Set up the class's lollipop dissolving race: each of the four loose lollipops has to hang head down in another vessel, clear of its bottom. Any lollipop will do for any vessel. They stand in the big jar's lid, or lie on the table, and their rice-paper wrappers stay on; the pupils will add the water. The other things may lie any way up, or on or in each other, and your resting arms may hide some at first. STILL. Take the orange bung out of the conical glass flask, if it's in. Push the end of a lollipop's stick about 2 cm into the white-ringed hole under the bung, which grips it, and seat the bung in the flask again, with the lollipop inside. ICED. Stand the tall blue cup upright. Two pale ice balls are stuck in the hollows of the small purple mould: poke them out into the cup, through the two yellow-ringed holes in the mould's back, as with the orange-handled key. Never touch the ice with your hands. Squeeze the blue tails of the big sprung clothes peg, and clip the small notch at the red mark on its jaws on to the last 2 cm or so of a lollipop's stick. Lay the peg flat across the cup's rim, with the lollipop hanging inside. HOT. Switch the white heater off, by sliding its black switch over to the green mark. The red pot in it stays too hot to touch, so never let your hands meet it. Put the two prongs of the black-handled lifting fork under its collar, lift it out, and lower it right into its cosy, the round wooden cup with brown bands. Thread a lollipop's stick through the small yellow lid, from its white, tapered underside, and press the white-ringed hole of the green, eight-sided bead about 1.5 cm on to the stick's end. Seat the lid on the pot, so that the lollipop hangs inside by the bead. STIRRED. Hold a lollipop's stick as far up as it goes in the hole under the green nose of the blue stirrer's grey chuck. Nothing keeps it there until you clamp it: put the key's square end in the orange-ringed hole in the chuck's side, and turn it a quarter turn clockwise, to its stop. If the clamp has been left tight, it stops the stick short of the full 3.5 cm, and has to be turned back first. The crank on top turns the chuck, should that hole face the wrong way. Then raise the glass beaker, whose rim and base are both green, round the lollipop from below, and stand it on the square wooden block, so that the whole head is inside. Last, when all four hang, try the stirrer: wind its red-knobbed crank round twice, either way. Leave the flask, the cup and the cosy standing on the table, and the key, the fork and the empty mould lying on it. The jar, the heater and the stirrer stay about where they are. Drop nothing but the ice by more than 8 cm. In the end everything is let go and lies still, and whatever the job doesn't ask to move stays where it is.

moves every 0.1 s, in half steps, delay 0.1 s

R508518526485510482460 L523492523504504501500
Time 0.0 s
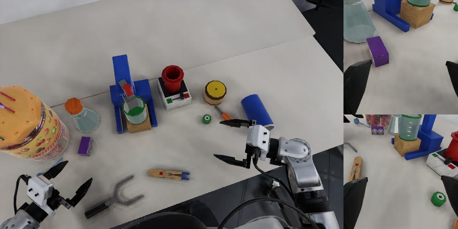C567 R530642295406523527525492596081e576630237 L440654273554526580583493445081e440638201

R517534553471520464460 L547486547509506503500
R525550571456530446474 L570482572508508503500
R533554574450538439493 L580482580504506501500
R541556564448544437500 L585482584501506503500
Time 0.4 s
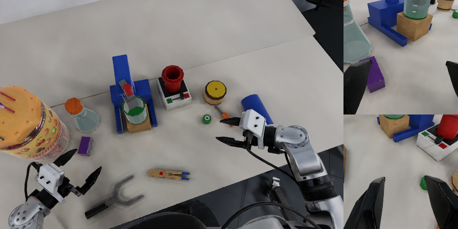C567 R533647304417547531535500594042e578625245 L447651282556523579582498443081e441640207

R546556555448546437500 L589484583
R554556539449550435500 L583484577499504504500
R564556529448554432500 L579486569
R565552513453550436500 L566490554
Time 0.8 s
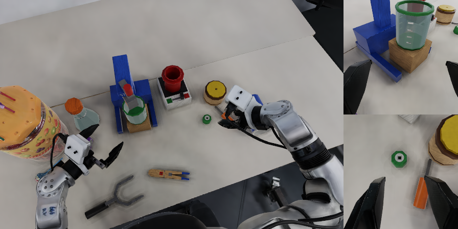C567 R538653316449580531558506581042e576616262 L461646297558522578580500441081e442642219

R567548503459548438500 L555492543499502504500
R555534496473532458500 L532498524
R536520496485518476500 L517502512
R523506500497508490500 L508502503
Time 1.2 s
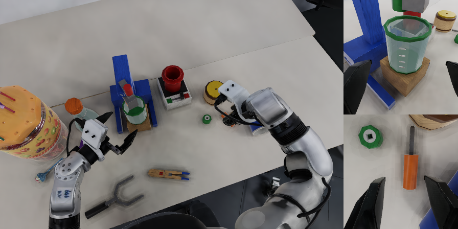C567 R544660316480596520575503566042e568613273 L469645303558523578580501440081e444642227

R512494509504504495500 L508498503
R507492511 L506496502
R505490510 L508496503
R505492510 L506496502
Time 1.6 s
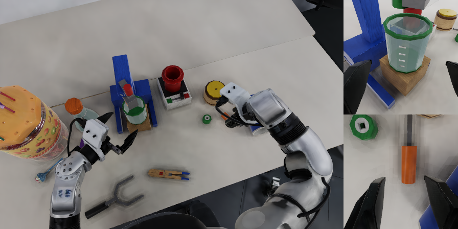C567 R546661316482597518576502565042e568613273 L469645304558524578580500440081e445642227

R504494508 L504498501
R503496503
hold
hold
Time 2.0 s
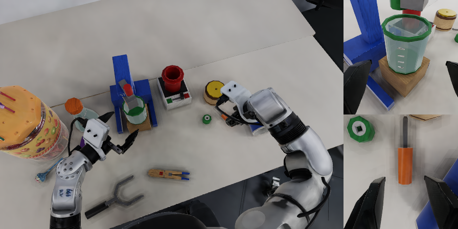C567 R546660317483596520577500564042e568613273 L470645304558524578580501440081e445642228

hold
hold
R501518498 L511506517
R501534498 L522512533500498500500
R496542505 L526520546
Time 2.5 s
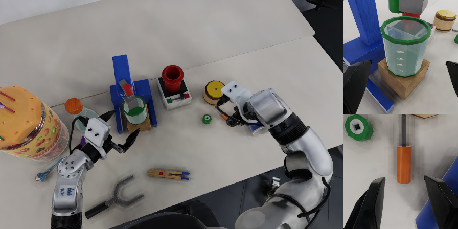C567 R547662316483597520577500564042e568614273 L471645305559523578580501440081e446642229

R490542509 L524526545
R492534510 L521524537
R494530504 L517522530498498499500
R497518501e497498503 L508516518
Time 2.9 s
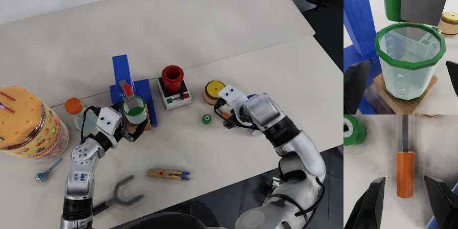C567 R546668318483596521577500564042e567617273 L476648313558523578580501440081e449642235

R496512499e499494504 L504508508
R495506496496498501460 L499504502
R492504497497498501460
R495504496497498501473
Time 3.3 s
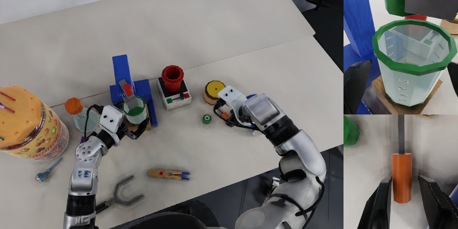C567 R547669319485596521577498564024e567617273 L476649314557523579581500441081e450642236

R495504496497498501481
R496504494497500501481
R496504494497500501481
R495504496 L502498501500500500465
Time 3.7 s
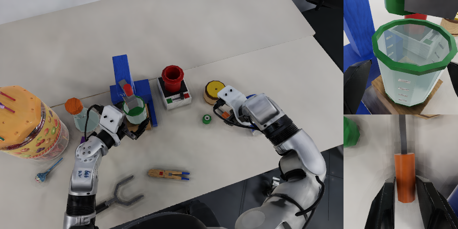C567 R547669319485596521577498564020e567617273 L476649314557523578581500441081e450642236

R495504496 L500500500500500500465
R497504497 L500500500500500500478
R497502497 L500500500500500500487
R497502497 L500500500500500500487
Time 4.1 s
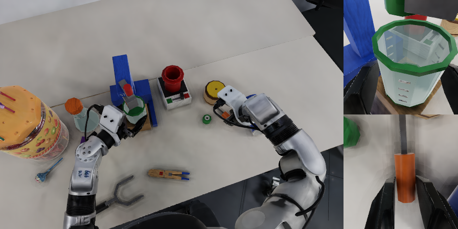C567 R546669319485596521577498564019e567616273 L476649314557523579581501441060e450642236

R497502497 L500500500500500500487
R499480497
R499456497
R506450479502488501490 L488492481
R519452466509478499490 L476482461
R516474444508468501490 L464482442
